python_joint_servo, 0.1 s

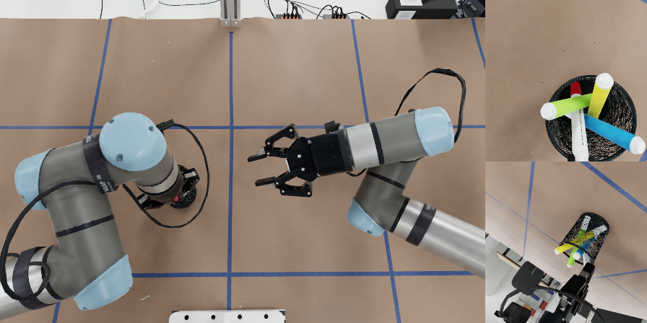R joints 36 -63 83 5 127 158, 389 -61 229, -7 91 -41, -81 -29 -51, 48. L joints -27 -125 -105 -83 -108 -100, 364 116 116, 0 0 -100, 49 -87 0, 16. Camera 194 -25 799, 35 -1 -94, -1 -100 1
right.servo_j([0.633, -1.105, 1.448, 0.089, 2.213, 2.751])
right.gripper.move(0.048)
left.servo_j([-0.471, -2.180, -1.833, -1.449, -1.887, -1.753])
left.gripper.move(0.016)

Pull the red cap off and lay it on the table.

left.servo_j([-0.468, -2.177, -1.850, -1.438, -1.879, -1.757])
left.gripper.move(0.000)
